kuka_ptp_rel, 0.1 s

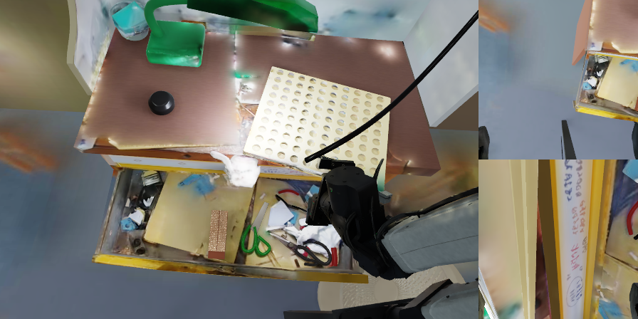R joints 23 96 9 44 20 114, 288 -251 -19, 76 -5 -65, -63 14 -76, 98. L joints 13 76 98 -84 7 12, 272 354 308, 47 -1 -88, -1 -100 1, 98. Camera 67 -9 545, 45 -12 -89, -13 -99 7

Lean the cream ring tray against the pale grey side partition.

R: PTP_REL {A1 0.20, A2 0.39, A3 -0.35, A4 1.20, A5 0.44, A6 -0.05}
R: GRIP(96.9)
